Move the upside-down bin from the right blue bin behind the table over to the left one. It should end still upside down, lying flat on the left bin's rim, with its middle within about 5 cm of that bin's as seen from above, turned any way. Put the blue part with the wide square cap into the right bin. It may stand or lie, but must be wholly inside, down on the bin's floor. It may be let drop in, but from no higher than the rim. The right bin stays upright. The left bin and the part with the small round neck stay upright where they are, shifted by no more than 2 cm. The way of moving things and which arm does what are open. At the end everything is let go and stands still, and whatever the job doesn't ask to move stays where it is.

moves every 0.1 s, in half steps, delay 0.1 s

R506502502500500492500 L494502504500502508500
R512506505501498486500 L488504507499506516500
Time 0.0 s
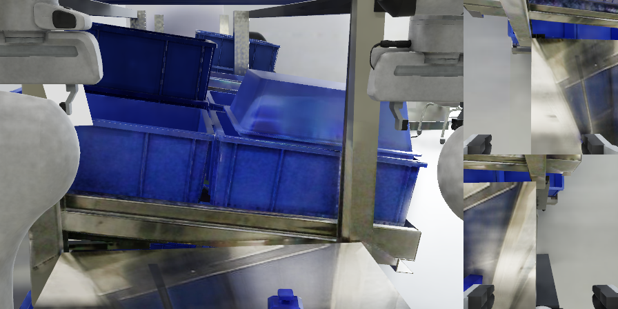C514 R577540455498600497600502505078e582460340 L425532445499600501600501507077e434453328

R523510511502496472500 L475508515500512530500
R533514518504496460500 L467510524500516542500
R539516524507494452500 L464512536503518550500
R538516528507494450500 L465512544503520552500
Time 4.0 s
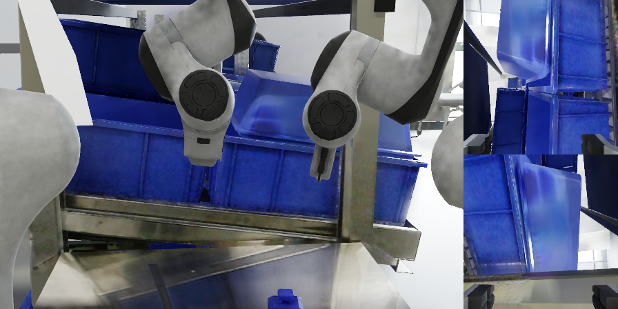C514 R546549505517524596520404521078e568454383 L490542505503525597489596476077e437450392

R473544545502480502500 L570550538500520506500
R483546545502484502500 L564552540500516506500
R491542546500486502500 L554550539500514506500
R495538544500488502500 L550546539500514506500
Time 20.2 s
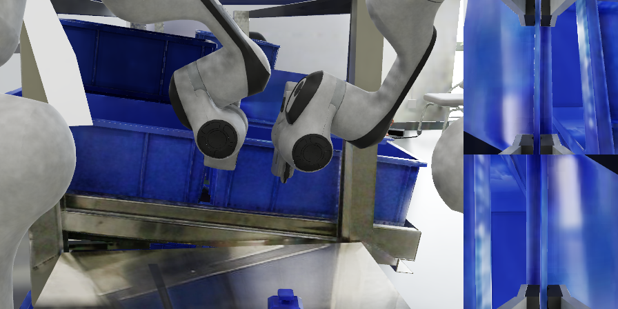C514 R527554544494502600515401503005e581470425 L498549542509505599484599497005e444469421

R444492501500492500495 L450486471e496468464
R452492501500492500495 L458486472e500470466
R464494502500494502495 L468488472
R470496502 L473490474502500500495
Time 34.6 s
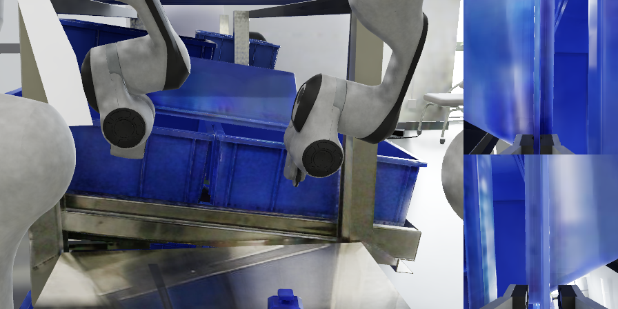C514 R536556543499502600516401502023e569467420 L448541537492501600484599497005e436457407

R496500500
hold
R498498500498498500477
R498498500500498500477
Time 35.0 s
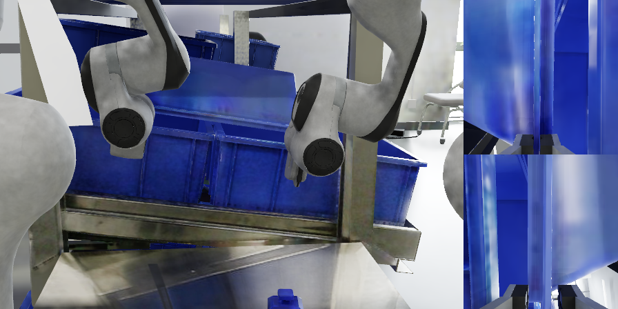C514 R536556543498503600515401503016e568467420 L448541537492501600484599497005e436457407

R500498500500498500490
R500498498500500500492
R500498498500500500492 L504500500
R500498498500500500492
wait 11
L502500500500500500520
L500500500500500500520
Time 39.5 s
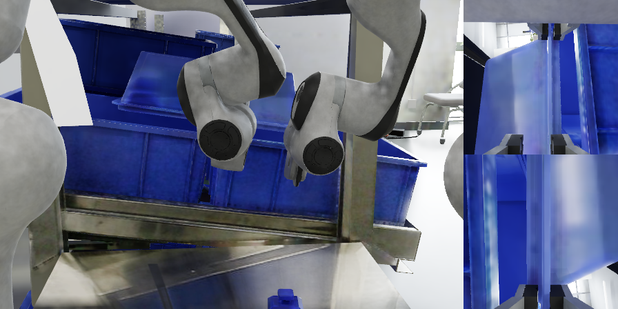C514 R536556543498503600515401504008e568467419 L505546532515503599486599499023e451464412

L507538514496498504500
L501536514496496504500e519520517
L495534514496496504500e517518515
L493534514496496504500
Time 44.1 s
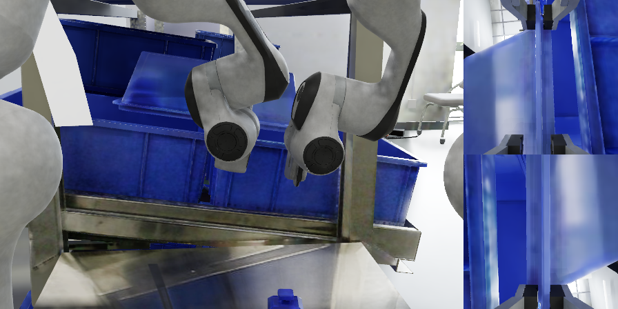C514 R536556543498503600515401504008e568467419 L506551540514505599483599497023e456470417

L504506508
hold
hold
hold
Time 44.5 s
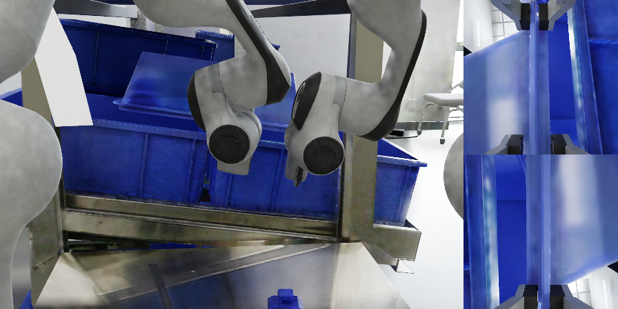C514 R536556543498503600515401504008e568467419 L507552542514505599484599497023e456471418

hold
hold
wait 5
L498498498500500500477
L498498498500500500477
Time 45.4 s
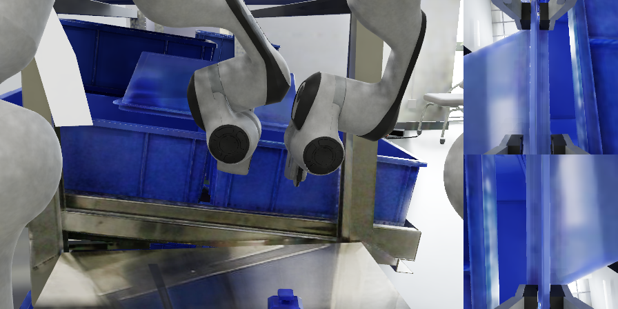C514 R536556542498503600515401504008e568467419 L507552542514505599484599497017e456471418

L500496498500500500490
R502498502502500500495 L500498498500500500495
R502498502502500500494 L500498498500500500495
R502498502502500500494 L500498498500500502495
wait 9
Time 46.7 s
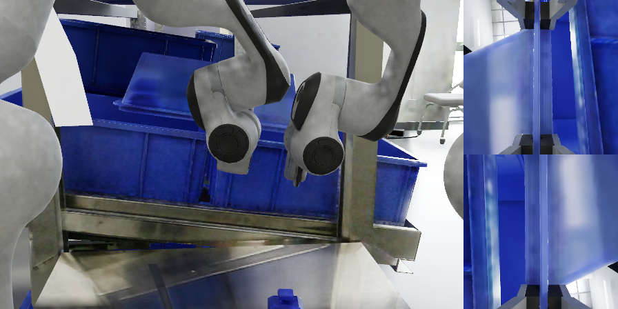C514 R536556542498503600515401504005e568467419 L507552542514505599485599497005e456471418

R490496501500498500494 L488496497
R478494503500496500494 L476494497500498500495
R448488501502492500494 L446490497500494500495
R420484501502488500494 L418484497502492500495
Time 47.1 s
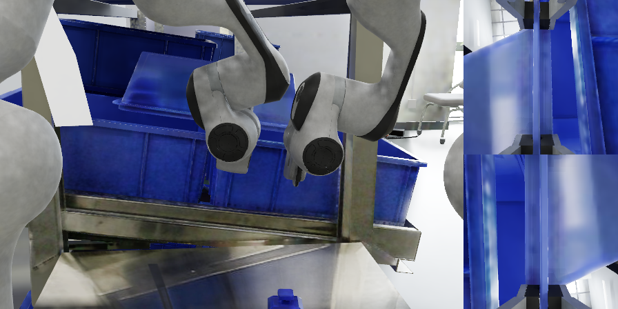C514 R535555542498503600515401503006e568467419 L506551542513505599484599497006e456470418

R416484501500486500494 L414486495502492500495
R404484502500486498494 L402484494502490500495
R400484504500484498494 L398486492502490498495
R411488507498486496494 L410490491502492496495
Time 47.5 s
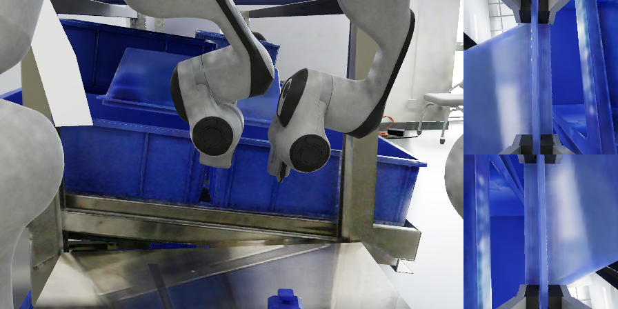C514 R525552542492501600517401502006e566467419 L496548542509505599483598496006e452467416

R407490507498486496494 L407492489502492496495
R401490506498486496494 L403492486504492496494
R412492505498488496494 L413496487504492496494
R406492505498486496494 L407496487504492496494
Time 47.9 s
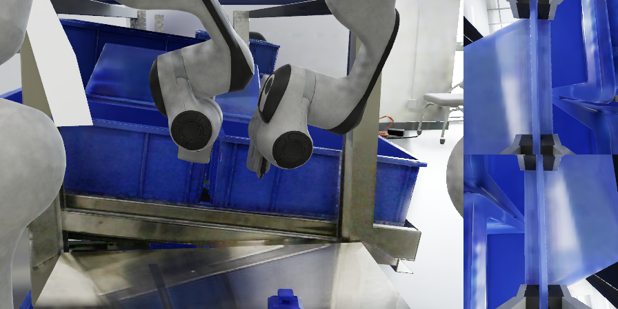C514 R512549541486499599517402501006e563468419 L483545542505505600483598496006e449464413

R402492504498486494493 L403496486504490496494
R412494505498488494494e465516508 L413498487504492496494
R406494505498486494494e463518510 L407496487506490496494
R404492504498486494494 L403496484506490496494
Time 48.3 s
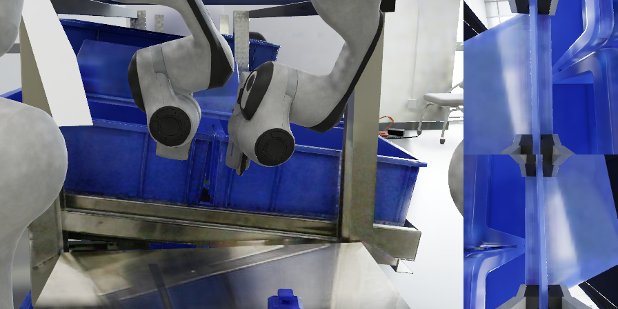C514 R501547540480498598517401501006e560469420 L472543541500505600483598495006e445461411

R412494505496488494494 L413498485506492496495
R417496507496488494494 L417498485506492496495
R427498510496490494494 L427500486506494494495
R435500510498492494494 L437502486506494494495
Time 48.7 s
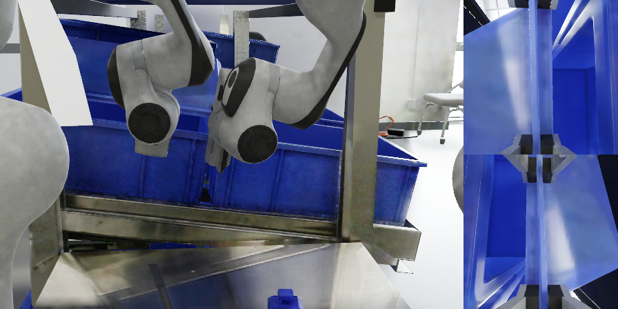C514 R488545538473497596517402502006e557471420 L459541540495504600483598495006e442459408

R443502511498492494494 L445504489506496496495e498494492
R451502511498494494494 L451506489504496496495e502496494
R457504512498494494494 L459506490504498496495
R467504510496496494494 L469508490504498496495
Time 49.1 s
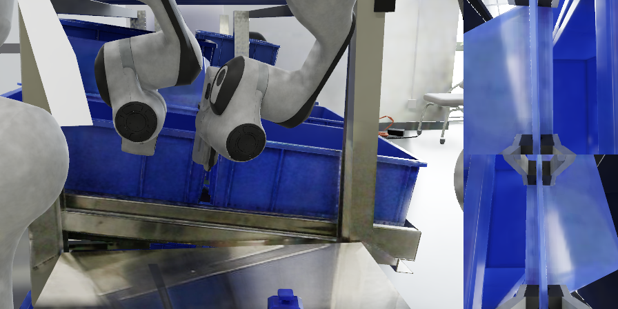C514 R482544538471497596518402502006e555472421 L453541539493504600483598495006e441458407

R471504510496496494494e478512505 L473508490504498496495
R471504510496496494494e476512503 L473506490504498496495
R469504510498496494494 L471506490504498496495
R467504510498496494494 L469506490504498496495
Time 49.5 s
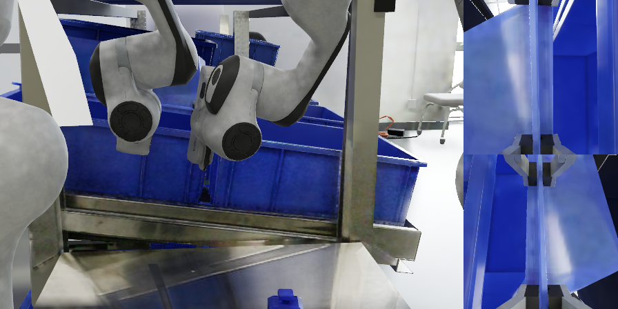C514 R480544538469497595517401502006e554473421 L451540539492503600483598495006e441458407

R473506510496498494494 L475508491
R479506511496498494494 L480510491
R485508513496498494494 L486510491
R487508513496500494494 L488510491
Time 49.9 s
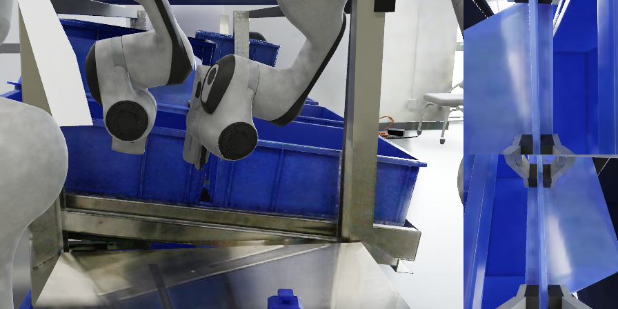C514 R477544538468496595517401502006e552473421 L448540539491503600483598495006e441457406

R489506513496500494494 L490510491
R491506516 L492508492
R495504516 L496508494
R499504518 L502506496
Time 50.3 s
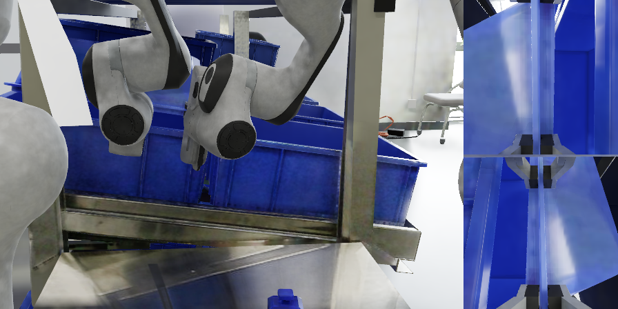C514 R476544537467498594516401504006e552473421 L447540538491502600484599497006e441457407

R503502516 L506506496
R507502514 L508506494
R507502514 L510506495
R507504514 L510506495
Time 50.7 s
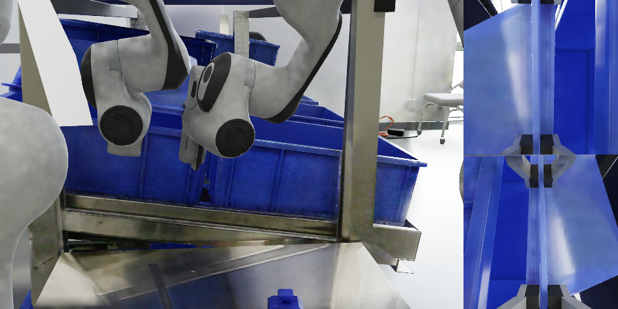C514 R475544538466499594516401504006e551474421 L446540538491501600485599497005e440457406

R507504514 L510506495
R507504512 L510506495
R507502512 L510506495
R507502512 L510506495
R507502512 L510506495
R510504501 L511506489
R511504487 L511506481
R511506475 L512506471
R512508463 L512504463
R515504455 L515502455
R517500449504504498495 L517496451
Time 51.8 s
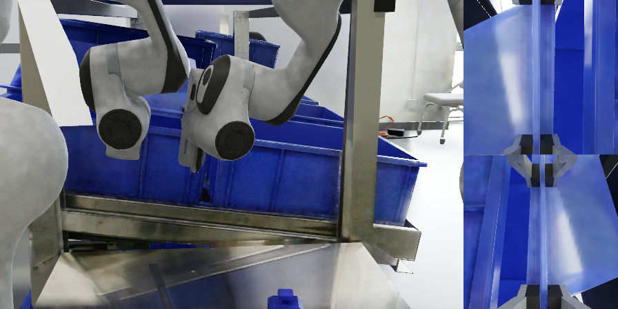C514 R474546536466500594515401505005e551473420 L445542536490502600484599497005e440457406

R519498457504506498495 L518492461
R518498467504506500495 L518492471
R517504477504506500495 L517498481
R515510483504506500495 L517504487
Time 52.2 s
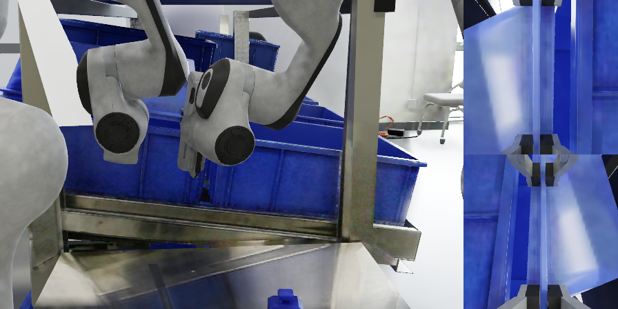C514 R474547532466500594515401505005e551472419 L445543532490502599484599496005e440456404

R515516485 L515510489
R513520487e488498491 L515514491
R513520489e486500491 L512514495
R512522493 L512516497
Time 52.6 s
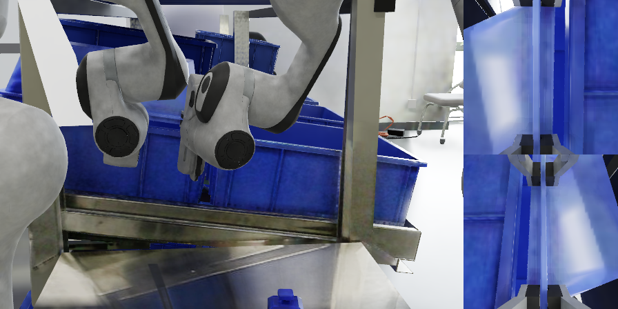C514 R474548531466499594514401504005e550472418 L445544531490502600485599496005e440456404

R510526495 L512518499
R512522495 L512516501
R512522495 L512516501
R512522495 L512516501
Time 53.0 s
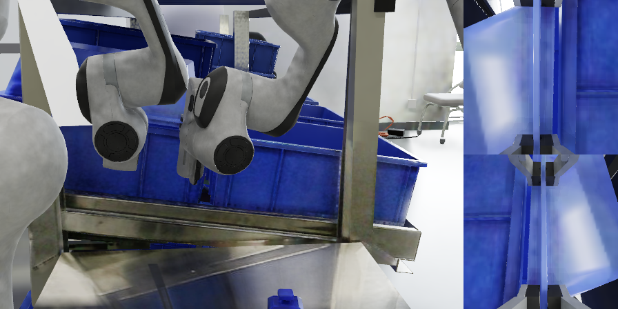C514 R474550531466498594515401504005e549473418 L445546531490502600485599497005e440456404

R512520495 L512514501
R512518495 L514512501
R512516495 L514510501
R512514495 L514510501
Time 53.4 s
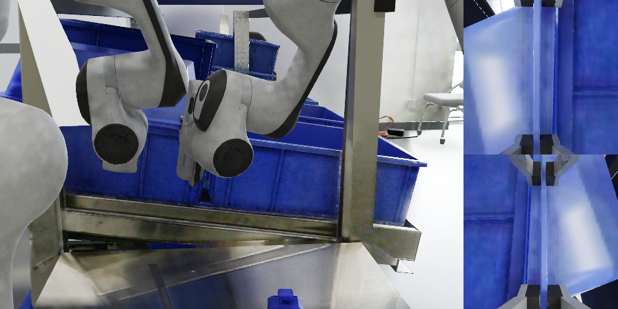C514 R474551531466498594515401503005e548473418 L445546531490501600485599497005e440456405

R512514495 L514510501
R512514495 L514510501
R512514495 L514510501
R512512495 L514508501
R510510495 L512506501
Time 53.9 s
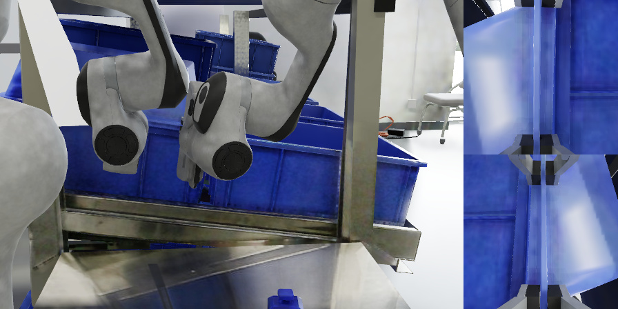C514 R474551531467497594515401502005e548473419 L445547530491502600485599497005e441457405

R506506496 L508502502
R502504496 L504500504
R500502496 L502498504
R500502496
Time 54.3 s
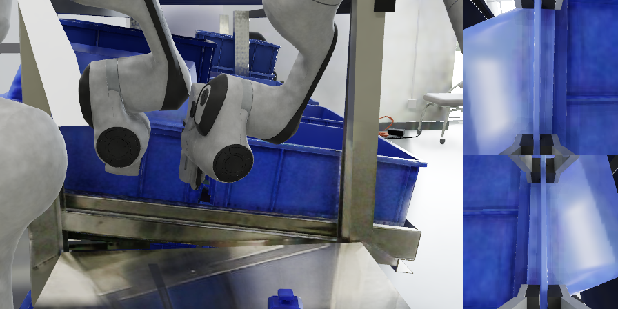C514 R476552531468497595515401502005e548473419 L447548530491502600485599497005e441457405

R500502496
R500502496
R500502496
R500502496
R500502496
R500502496
R500502496
L500500502
R500500498 L500500500
R500500498498498498514 L500500500500500500515
R500500498498498498514 L500500500500500500515
R498500498498498498513 L500500500500500500514
R498496500
R496494502 L494500502
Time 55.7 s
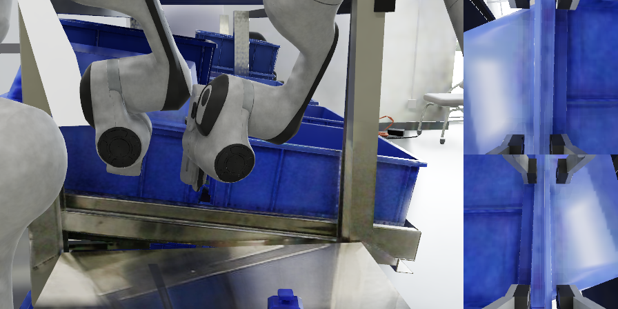C514 R476553530468499595515401504018e548473418 L447548530492502600485599497018e441457405

R496494502 L494500502
R496496502 L496500502
R496498502
hold
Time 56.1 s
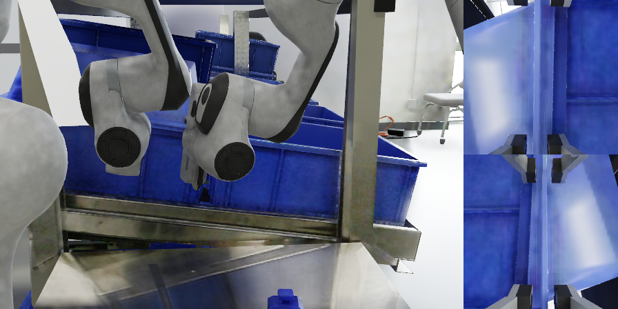C514 R476552530468499595514401503017e549473418 L447548530491502600485599497017e441457405

R498500494 L500500494
R501500488 L501498486
R508500470 L502498468
R513500455 L505496450
R531488446496504504540 L504492436
R545476443494510508540 L502486428
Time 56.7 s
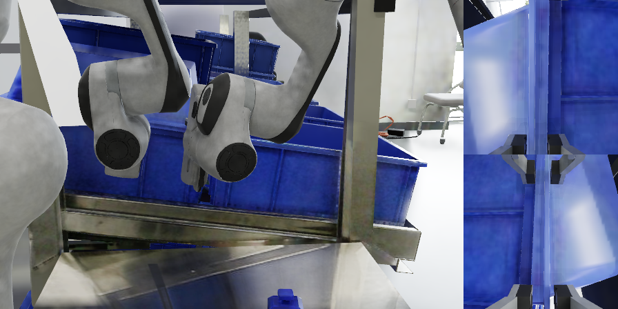C514 R477553527468500595514401505024e549472417 L447549528491502600485599496017e441456405

R564464440489518511540 L500478422502500500540
R574460434487524513525 L497476416502500500540
R580458428485526515513 L497476414502500500540
R563468442487520511500 L498478428502500500526
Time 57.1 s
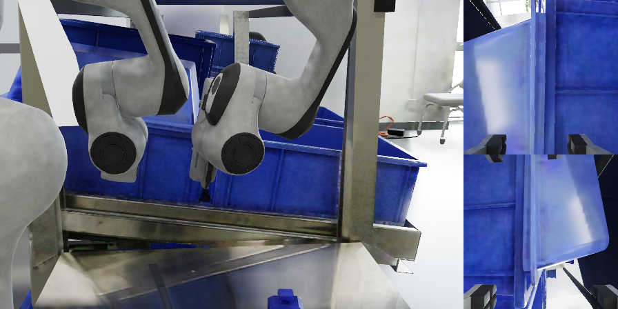C514 R484549521475504597519402509075e554466410 L446548521492503600485599496059e439454400

R568472440487522509500 L498478424502500500513
R572474440485526511500 L497478422
R578476438485530511500 L497480416
R582474433483532513500 L495478408
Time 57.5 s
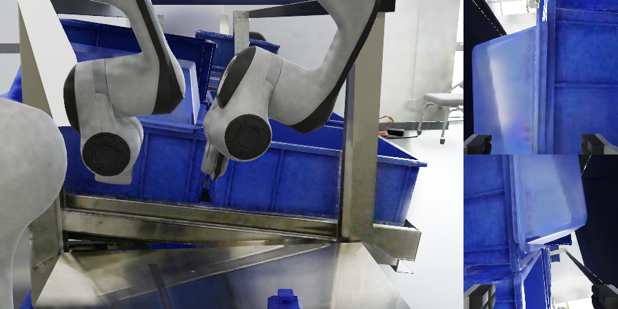C514 R494545513486510599525404513076e560460402 L445547513492503600486599496077e437451393

R584476431483534515500 L496478402
R576478436485532513500 L497478408
R576482434485534515500 L497478414
R578488432483536515500 L498480422
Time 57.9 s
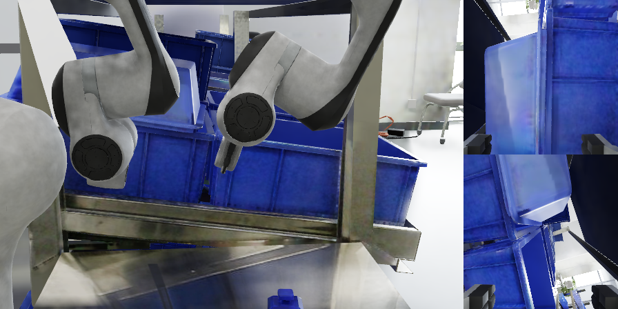C514 R504542505501518598534407516076e566456393 L444546503492503600485599496077e435448386

R565492442485530513500 L500482436
R566496438483532513500 L501486452
R570500432481534515500 L502488466
R553500445483528513500 L501492476
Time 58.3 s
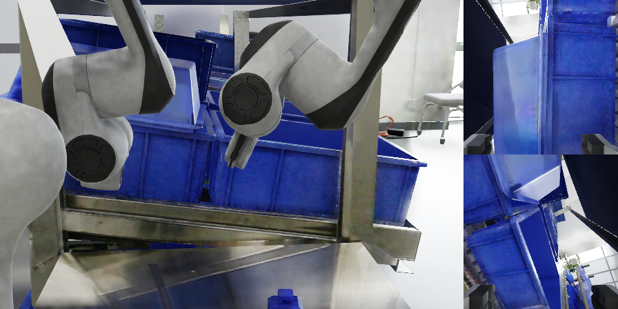C514 R514542497516527595543412518076e571454385 L444544496492503600485599496077e433446380

R554504439481530513500 L503494480
R556508433477532517500 L503496482
R557518423473536518500 L503496482
R555522417469538520500 L503496484
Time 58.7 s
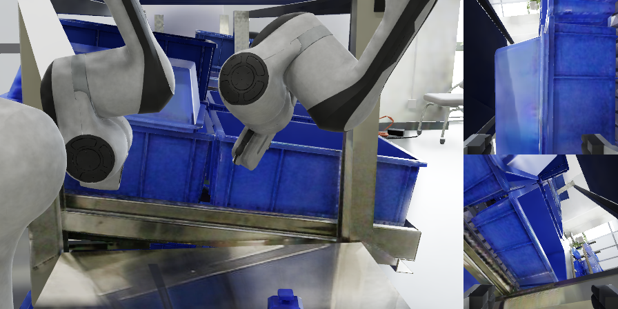C514 R522543489528539588553418520076e575453378 L444544496492502600485599497077e432446379

R547526411467536522500 L501496486
R541530410465536522500 L498496492
R533534408465534524500 L498498498
R529538408463532524500
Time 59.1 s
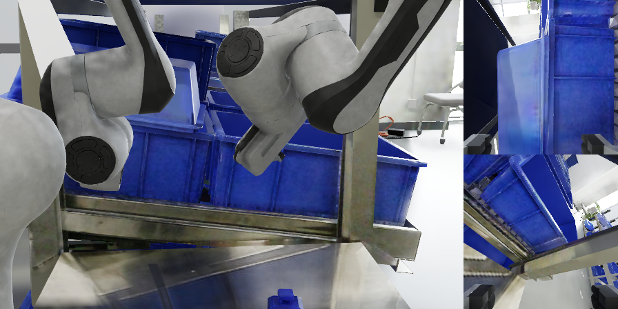C514 R528549475538559571567429523076e580452371 L445543493492502600485599497077e432446377

R521542407461530524500
R513544407460528526500 L498502504
R503544406458526528500 L498502504
R497546406458524528500 L498502504
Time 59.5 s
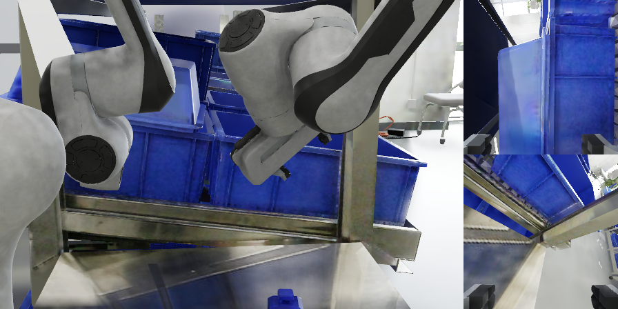C514 R530554463539574554577442524076e584453368 L444543493492502600485599497077e432446377

R489546405458522530500 L500502504
R483546405458520530500 L500502504
R488532429469514522500
R484532431469514522500
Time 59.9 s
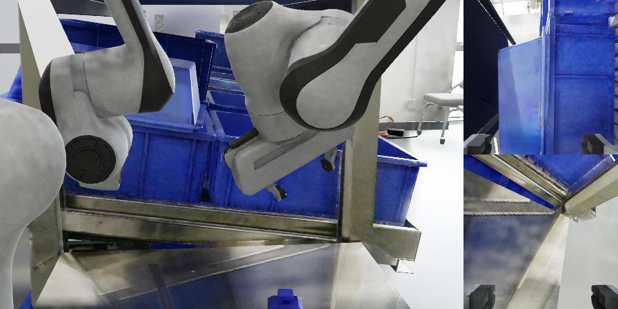C514 R528561450532588534587458525076e588453367 L444543493491502600485599497077e432446377

R478536427467516524500
R480530437471512520500
R476534432471512520500
R470538426471514524500
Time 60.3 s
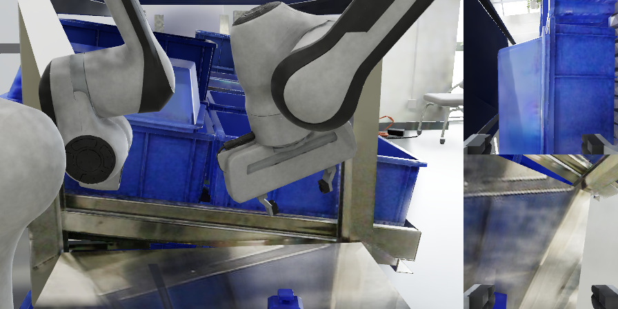C514 R524565441524595518593472525076e590453367 L444543493491502600485599497077e432446377

R474534434473514520500
R474540432473514520500
R476540436475514521500
R475542440477514519500
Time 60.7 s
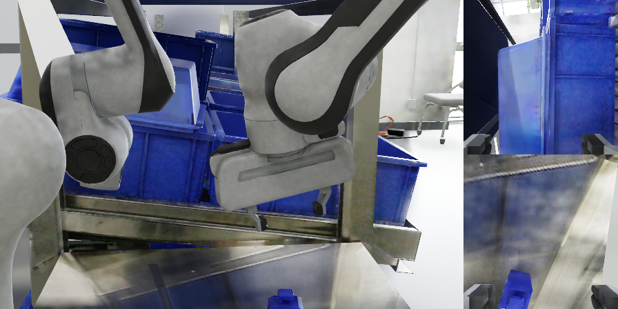C514 R519571431513599504597487521076e591453369 L444543494491502600485599497077e432446377

R479538449481512515500
R484536457483510511500
R488534465487510509500
R490532473488508505500
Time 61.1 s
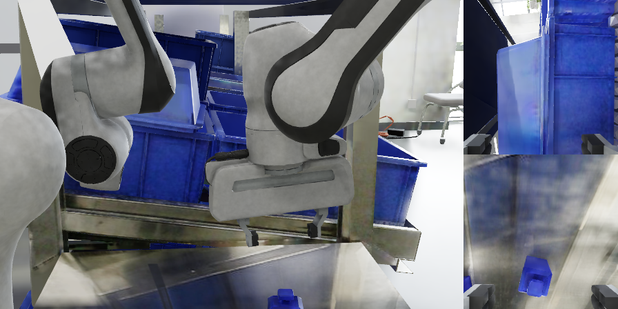C514 R516574425506600497598495517076e591453371 L444543494491502600485599497077e432446377

R493530478490508505500
R493528480490506503500
R493526480492506504500
R493526480492506504500
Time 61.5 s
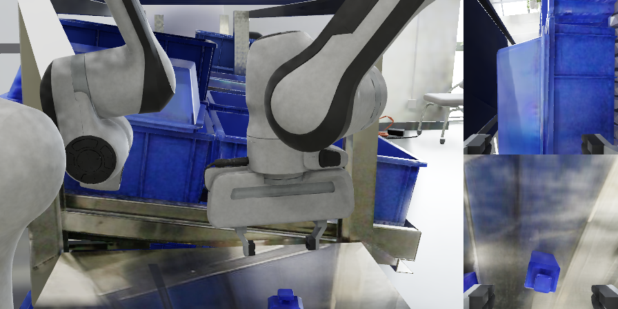C514 R515577422502600494599499514076e590453372 L444543494491502600485599497077e432446377

R493526482492506502500
R497522486492504502500
R499518490494504500500
R498514492494504500500
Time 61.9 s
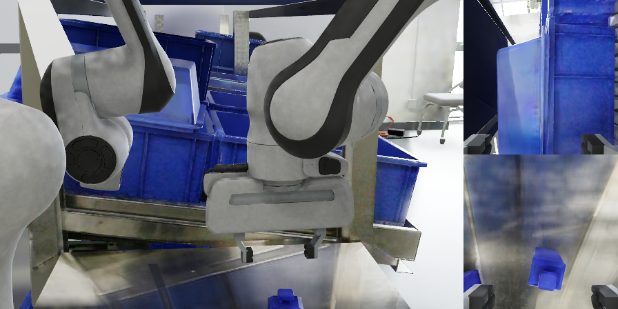C514 R515579421501600493599500513076e589453373 L444543494491502600485599497077e432446377

R498512494
R498512494
R498512494
R498510494
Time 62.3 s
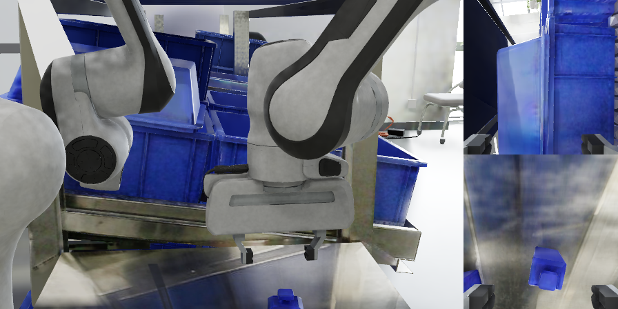C514 R515579420500600492599501512076e589453373 L444543494491502600485599497077e432446377

R498508496
hold
hold
hold
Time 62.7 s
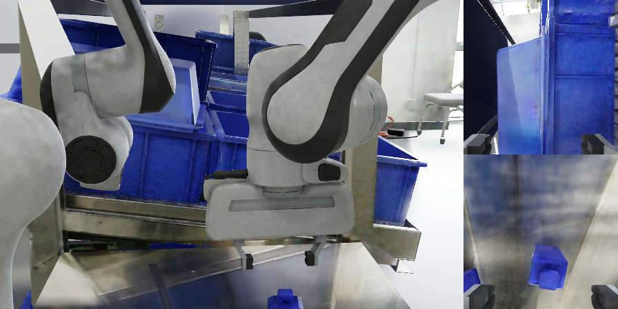C514 R515581419501600490599500511076e588453374 L444543494491502600485599497077e432446377

R498496502
R498496502
R498496502
R498496502
R500496502
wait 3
R506512498496510500500
R512524495490520499500
R516536493486528499500
R519548489484532497500
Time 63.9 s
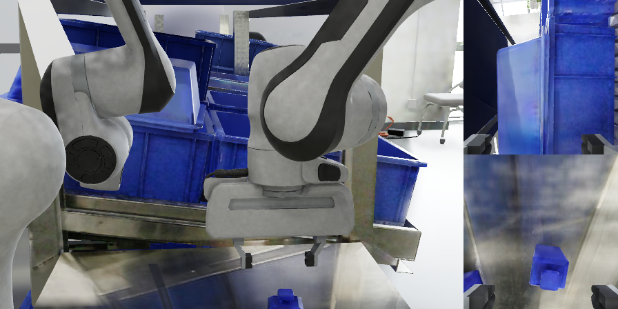C514 R515581420499599486600502504076e586453376 L444543494491502600485599497077e432446377

R515560487488522497500
R509566486494514498500
R505566486498506498500
R505552490
